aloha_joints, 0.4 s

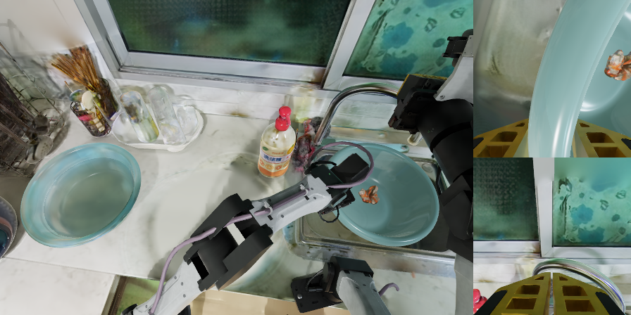R joints -20 47 83 -47 0 0, 222 -311 457, 92 -34 -18, -34 -94 0, 0. L joints -69 139 117 -41 2 -74, 208 -310 37, 14 -43 -89, 5 -90 44, 25. Camera -12 18 713, 53 -11 -84, -21 -98 0
[-1.198, 2.431, 2.044, -0.717, 0.035, -1.285, 0.27, -0.356, 0.815, 1.450, -0.823, 0.003, -0.004, 0.00]

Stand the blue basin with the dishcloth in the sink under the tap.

[-1.197, 2.452, 1.974, -0.648, 0.043, -1.288, 0.00, -0.356, 0.815, 1.450, -0.823, 0.003, -0.004, 0.00]
